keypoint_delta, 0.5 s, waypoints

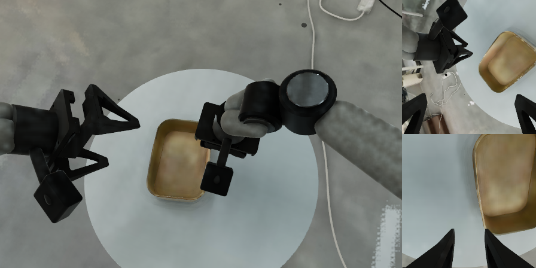R 24 589 205, -11 99 2, -96 -11 26, 31. L -132 441 158, 71 70 11, -62 69 -38, 89. Base. Camera 709, -2 93 36, 100 3 0

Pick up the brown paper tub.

R497505503502501503491498493 L503509507511495501510485483
